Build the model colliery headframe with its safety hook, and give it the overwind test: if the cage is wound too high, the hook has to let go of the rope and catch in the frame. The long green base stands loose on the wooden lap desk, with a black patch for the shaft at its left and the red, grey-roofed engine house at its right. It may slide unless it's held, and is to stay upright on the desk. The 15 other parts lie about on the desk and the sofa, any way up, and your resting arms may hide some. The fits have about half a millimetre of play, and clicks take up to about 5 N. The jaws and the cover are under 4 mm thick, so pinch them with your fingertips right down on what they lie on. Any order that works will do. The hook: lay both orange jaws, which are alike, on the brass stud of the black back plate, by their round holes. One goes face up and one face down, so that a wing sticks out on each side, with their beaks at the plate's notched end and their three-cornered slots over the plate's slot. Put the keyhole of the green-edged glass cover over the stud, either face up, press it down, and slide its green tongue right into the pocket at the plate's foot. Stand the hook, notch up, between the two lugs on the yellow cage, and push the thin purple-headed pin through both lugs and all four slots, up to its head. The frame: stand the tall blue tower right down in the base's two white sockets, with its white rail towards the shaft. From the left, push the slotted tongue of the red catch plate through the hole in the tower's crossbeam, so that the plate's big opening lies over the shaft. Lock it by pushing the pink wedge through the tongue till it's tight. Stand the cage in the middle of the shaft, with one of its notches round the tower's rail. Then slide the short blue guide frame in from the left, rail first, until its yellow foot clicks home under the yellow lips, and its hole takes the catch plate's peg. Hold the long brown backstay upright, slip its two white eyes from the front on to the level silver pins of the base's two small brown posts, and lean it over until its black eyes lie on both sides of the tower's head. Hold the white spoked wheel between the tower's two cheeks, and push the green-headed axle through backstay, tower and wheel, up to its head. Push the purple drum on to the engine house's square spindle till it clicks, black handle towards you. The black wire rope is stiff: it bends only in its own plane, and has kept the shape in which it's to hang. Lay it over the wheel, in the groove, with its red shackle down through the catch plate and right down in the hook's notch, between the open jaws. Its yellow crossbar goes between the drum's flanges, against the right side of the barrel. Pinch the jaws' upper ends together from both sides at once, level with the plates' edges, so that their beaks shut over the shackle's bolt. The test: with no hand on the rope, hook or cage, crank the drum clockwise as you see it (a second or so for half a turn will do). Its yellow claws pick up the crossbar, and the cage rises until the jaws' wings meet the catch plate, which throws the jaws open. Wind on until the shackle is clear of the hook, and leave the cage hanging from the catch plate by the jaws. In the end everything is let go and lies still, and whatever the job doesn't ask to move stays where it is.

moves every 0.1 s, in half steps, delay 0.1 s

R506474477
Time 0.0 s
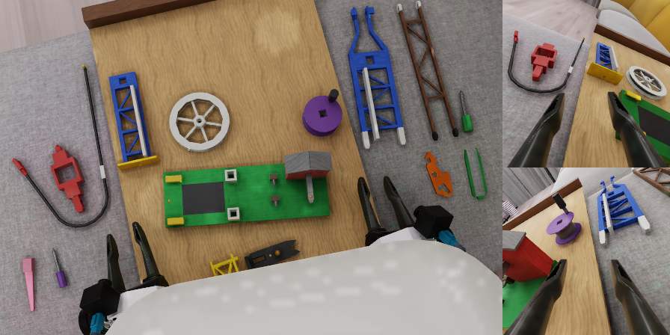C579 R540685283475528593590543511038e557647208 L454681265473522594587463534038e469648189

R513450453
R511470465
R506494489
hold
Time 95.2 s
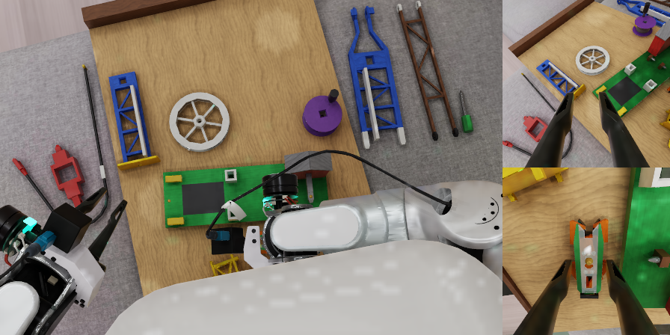C579 R509688261502600500495500600030e553627259 L458654272539555574584511447022e424620201

R500498500 L512514512497504506500
R500494500 L514518514497504508500
R500492498 L516518515499506508500
R500490500 L516518515499506508500
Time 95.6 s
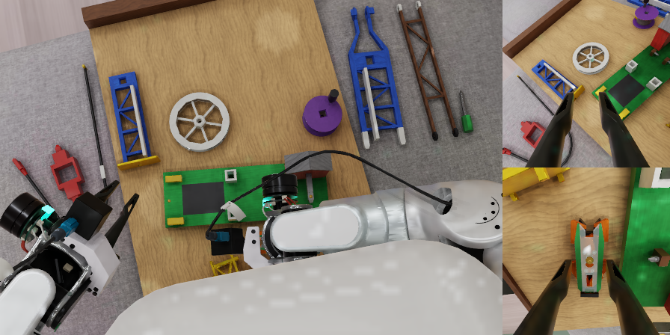C579 R509687261502600501495500600030e553627259 L461657275538558572582515444022e426624204

R500490502 L516518515497504508500
R500490502 L518518515497506508500
R500492500 L518518515497506510500
R500494500 L512512512499504506500
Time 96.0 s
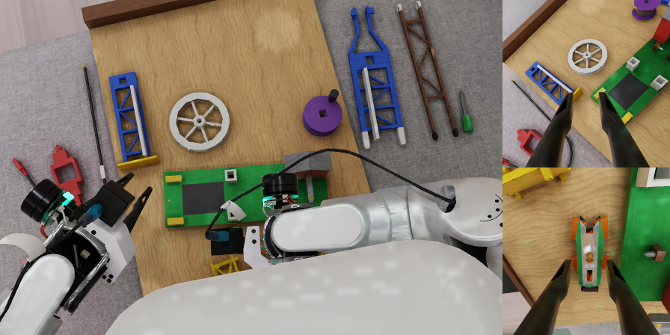C579 R509685261502600501495500600030e553626260 L464661278537562569579518441022e429627208

R502490502500502502500 L512512512499504506500
R503486505502504502500 L514518514497504508500
R503484507502506502500e504482511 L518520515497506508500
R501484506e504480511 L516518515497506508500
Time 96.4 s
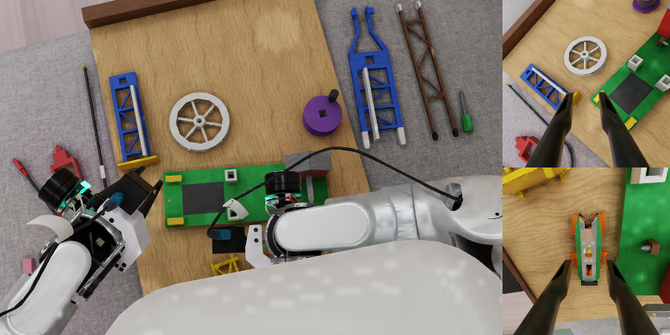C579 R510683261501600501497499600030e555625261 L467665281536565567576521438022e431630212

R503484509502504502500 L516518515497506508500
R503484505 L518518515499506510500
R503484505502506502500 L518518515499506510500
R501488504 L513514510497504506500
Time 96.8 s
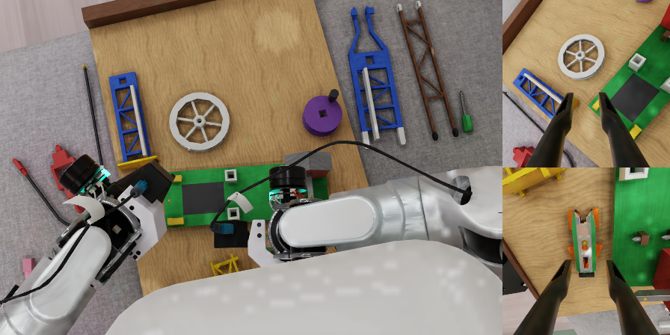C579 R510680262500600502499498600030e556622262 L470669284534569564572525435022e435632216

R505488509502506502500 L512514512497504506500
R506488511502508502500 L514518514497506508500
R508486513503510505500 L516518515497506508500
R508486513503510505500 L516518515497504510500
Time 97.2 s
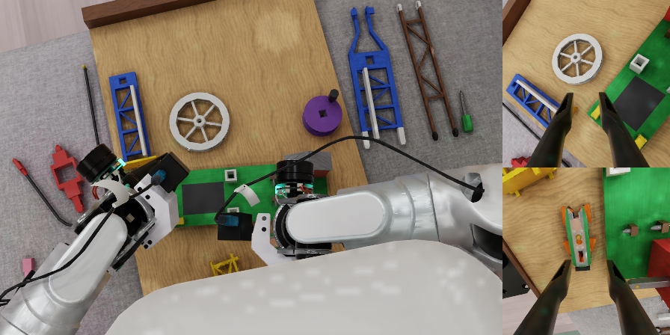C579 R511678264498600503504497600030e558621262 L473672286533572561568527432022e438633220

R508486513503510505500 L518518515499506510500
R506488511501510504500e509482505 L518518515499506508500
R506488513501510504500e509482505 L516518515497506508500
R506490511504506503500 L513512510497504506500
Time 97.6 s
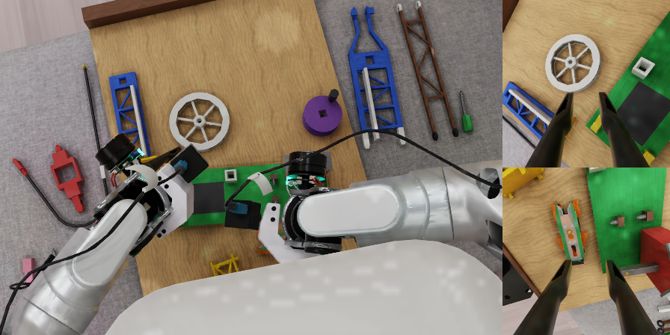C579 R513675266496600505511495599030e560619263 L476676289530575559564530429022e442634225

R505490509503508505500 L512512512499504506500
R506488511503510505500 L514518514499506508500
R508486513503510505500 L518518515497506508500
R506486513503510505500 L518518515497506510500
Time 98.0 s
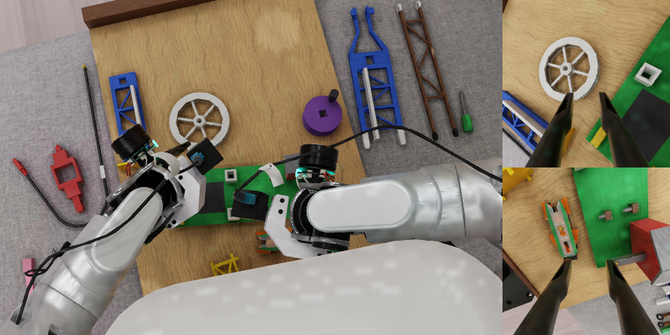C579 R514673268494599508517493598030e563617263 L479680292528577557560532427022e447634228

R506486513503510505500 L518518515497506510500
R506486513503510505500 L518518515497506508500
R508486513503510505500 L516518515499506508500
R505490509501508504500 L513512510499504506500
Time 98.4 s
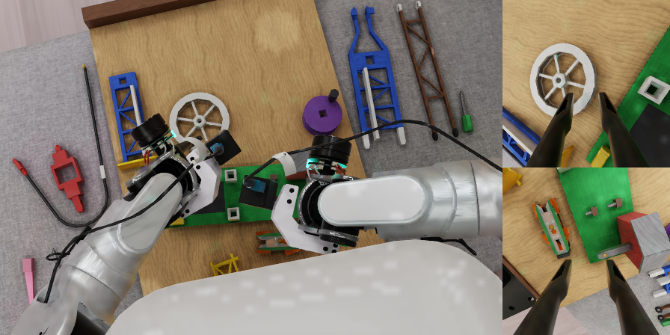C579 R516671271492599511523491597030e565616263 L482684295525580554555534424022e453634233

R506488511501510504487 L507504505
R509482518503514507487
R511480520505514507492
R511480520505514507500
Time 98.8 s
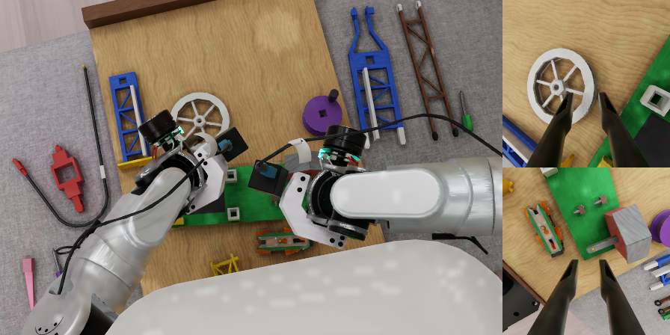C579 R518668274490599514531490594017e568614262 L483685296524581553554534423022e455634234

R511482518505514507500
R511482518505514507500
R511482518505514507500
R511480520505516507500
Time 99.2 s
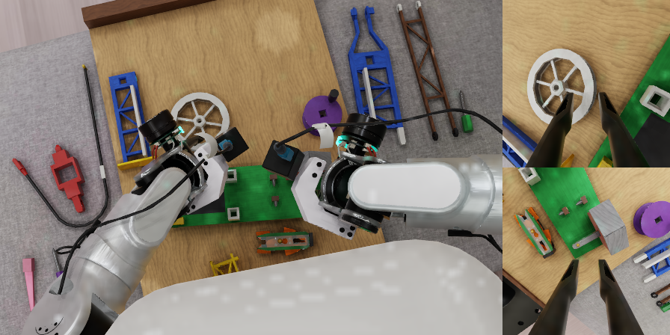C579 R520664277487597518541489591017e571613261 L483685296524581553553535423022e455634234

R511480520505516507500
R509484518505514505500
R511488518505514507500
R515490522505516509500
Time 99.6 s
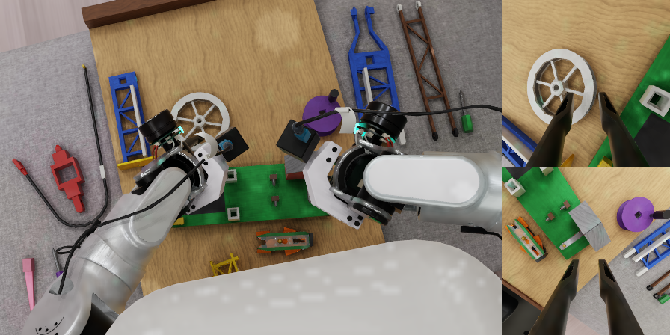C579 R522661281485596523551487585017e574611260 L483685296525581553553535423022e455634234

R517492523505520507500
R515492520505518507500
R513498520505516507500
R517506523505520507500
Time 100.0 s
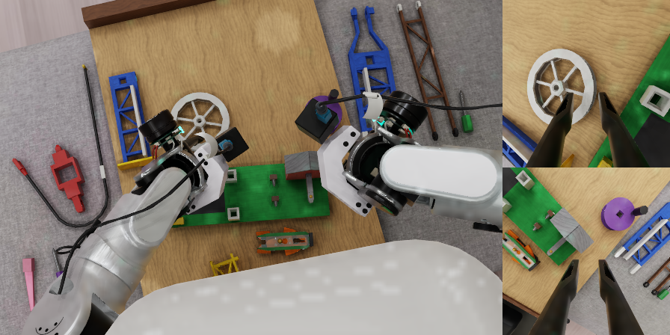C579 R525659286483594529561487578017e577611259 L483685296525581553553535423022e455634234

R517508523505520509500
R513506520505516507500
R513512518505516507500
R513516518505516507500
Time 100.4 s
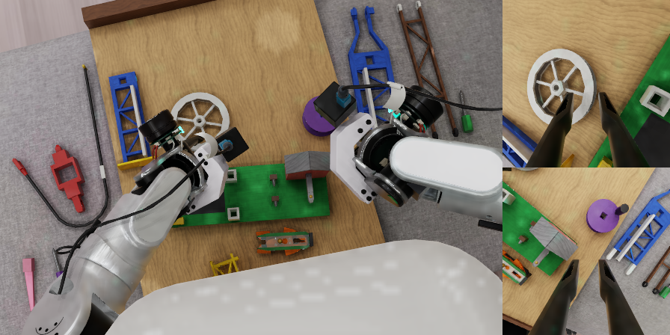C579 R528661290482592535571487569017e578612258 L483685296525581553553535423022e455634234

R515520518503516505500
R513518518503516507500
R508514513503514507500
R508516511503512505500
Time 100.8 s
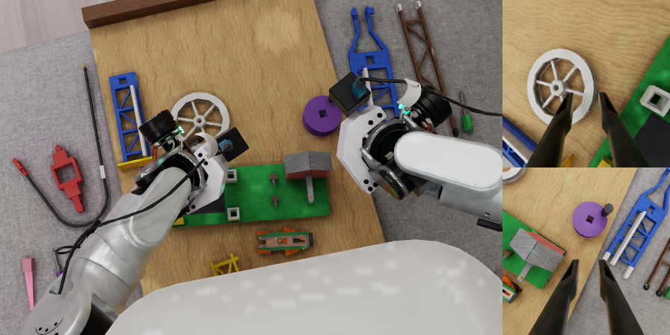C579 R531664294483590540579488560017e578615257 L483685296525581553553535423022e455634234

R510520514503514505500
R512520516503516507500e500526488
R511520518505514507500e498528488
R510522512503512507500
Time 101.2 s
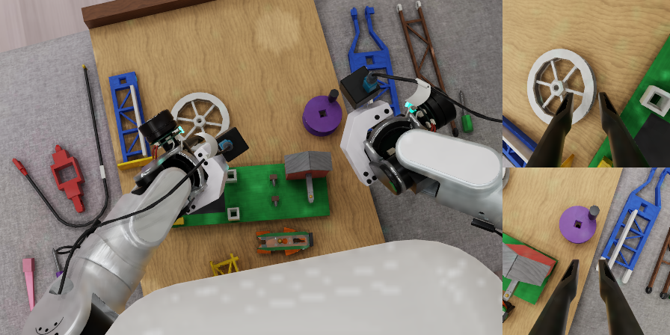C579 R533668298483588545585490552017e578618255 L483685296525581553553535423022e455634234

R510520514503514507500
R512520516503514507500
R512520516503514505500
R510520516503514505500
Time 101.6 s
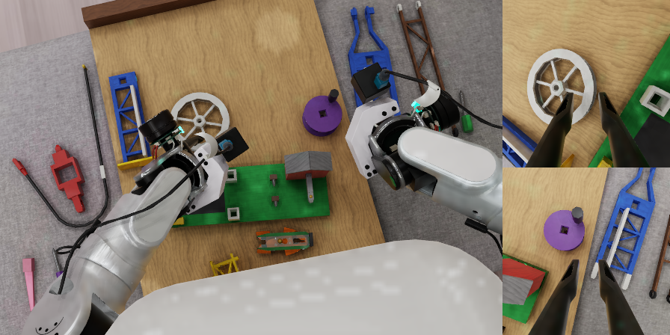C579 R535672301484586549590492543017e577622254 L483685296525581553553535423022e455634234

R510518516505514507500
R510518514505514507500
R510520514503514505500
R510518514503514505500
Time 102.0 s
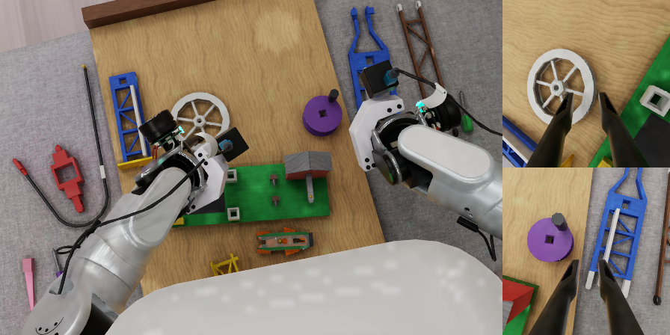C579 R537676304486583553594494534017e575625253 L483685296525581553553535423022e455634234

R508516511503512507500
R509514509501510504500
R507512509501508504500
R505508509501506504500e493516491
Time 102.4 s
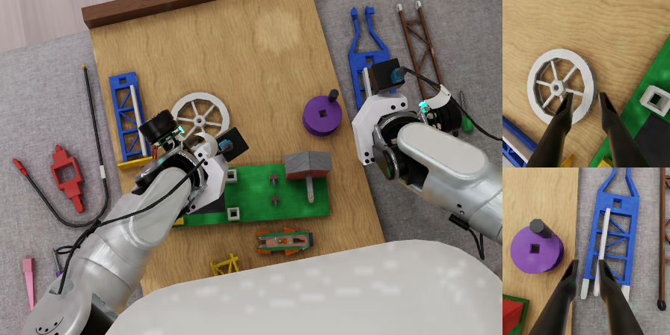C579 R539679307488582556596496526017e573627253 L483685296525581553553535423022e455634234

R505510507502506502500e491516491
R505512505502508502500
R503508505501506504500
R503508505501506504500
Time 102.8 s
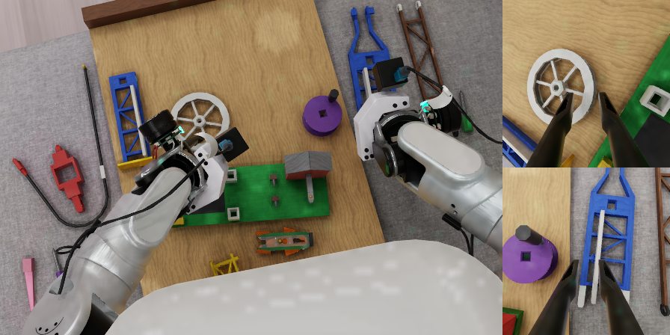C579 R540681308489581558598498522017e572629252 L483685296525581553553535423022e455634234

R505508507502506502500
R503506505
R503506505502504502500
R503506505
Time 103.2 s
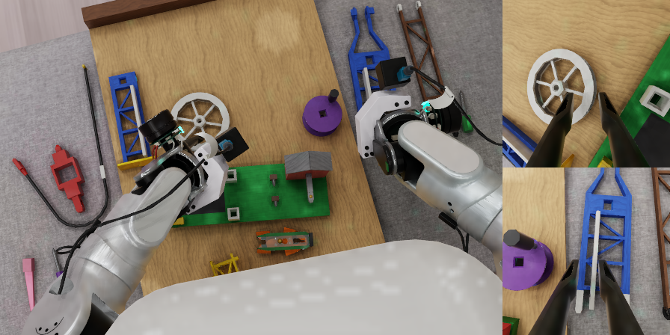C579 R541682310490580559598499519017e571630251 L483685296525581553553535423022e455634234

R502506502500504502500
R502504502
R502502502502504502500
R501502504
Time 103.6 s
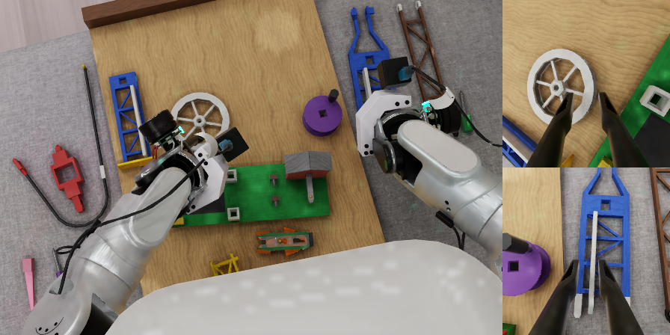C579 R541683310490580560599499517017e570631251 L483685296525581553553535423022e455634234

R504504503500504502500
R501504504
R501504504502504502500
R501502504
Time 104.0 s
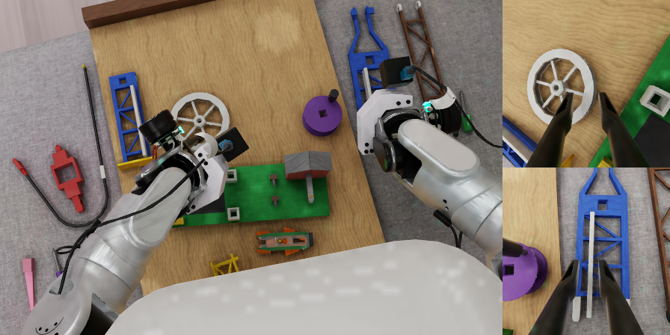C579 R542684311491579560599500515017e569631251 L483685296525581553553535423022e455634234

R504504503
R502504502500504502500
R502502502e493510493
R502502502
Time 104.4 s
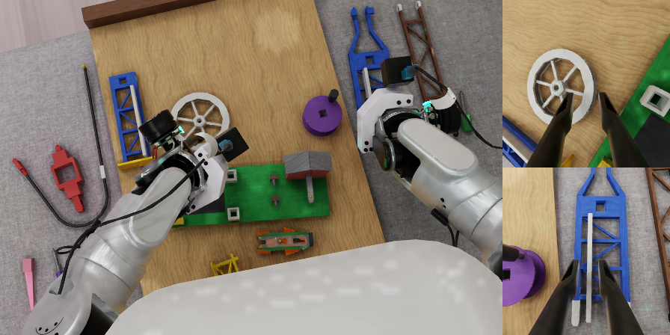C579 R542684312492579561599501513017e568632251 L483685296525581553553535423022e455634234

R502504500
hold
hold
hold
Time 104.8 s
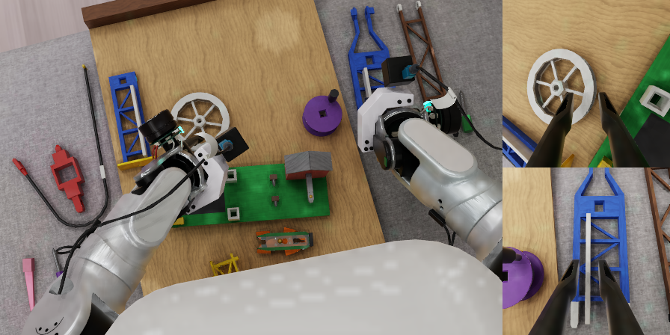C579 R543685312492579561599501512017e567633251 L483685296525581553553535423022e456634234

hold
L500502500
L502504500
L502504500
L502504502
L502504502
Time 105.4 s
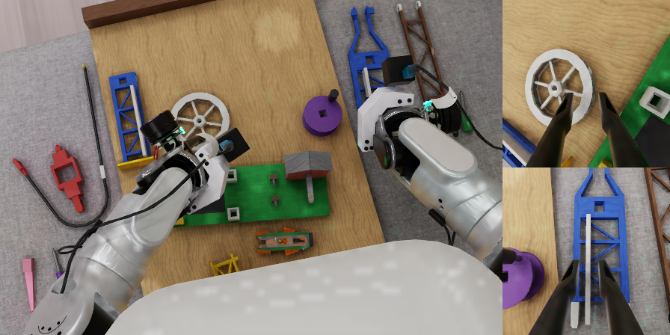C579 R543685312492579561599501512017e567633251 L484685296525581553553534423022e456634235

L502504502
L502504502
L502504502
L502506502
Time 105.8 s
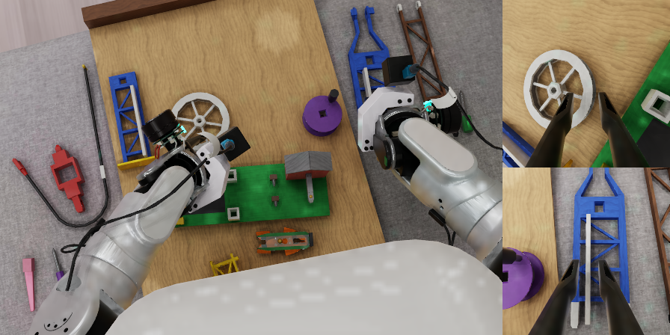C579 R543685312492579561599501512017e567633251 L484686296524581553553535423022e458634235

L502506502
L502504502
L500504500
L500504500
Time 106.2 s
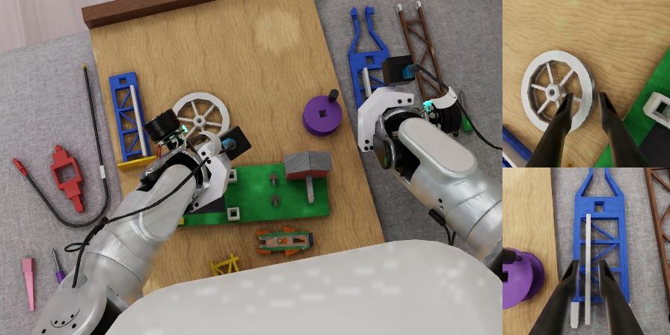C579 R543685312492579561599501512017e567633251 L484687297525581553553535423022e459634236

L502506502
L502506502
L502504502
L502504502
